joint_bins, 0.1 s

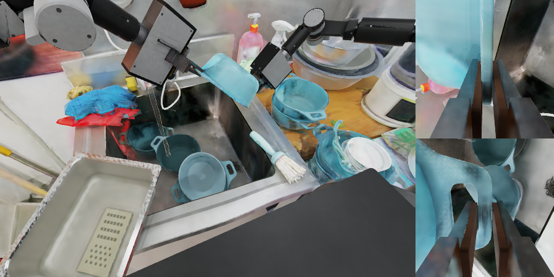R joints 5 42 -15 -80 142 67 8, 556 -335 329, -13 71 -69, 11 -68 -72, 10. L joints -17 101 -7 -74 -97 53 78, 546 -163 484, 14 -70 -70, -15 68 -72, 5. Torso joints 476. Base. Head -22 53. Camera 130 -22 772, 56 -23 -79, -37 -93 1

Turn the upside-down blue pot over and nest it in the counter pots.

128 128 128 128 128 128 128 0 128 128 128 128 128 128 128 0 128 128 128 128 128 128
